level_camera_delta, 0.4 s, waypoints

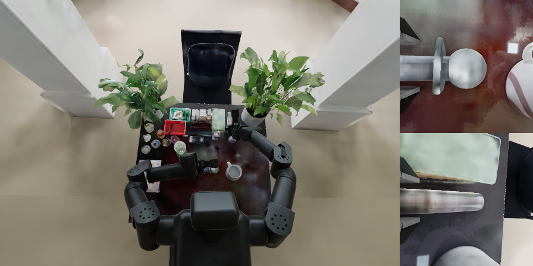R 218 1289 516, -3 88 47, 100 0 5, 47. L 22 1312 230, 25 97 1, 5 0 -100, 58. Camera 1339, 0 94 35, 100 0 0

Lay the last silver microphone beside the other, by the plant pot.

R481468464501480502533 L497486500499500499506
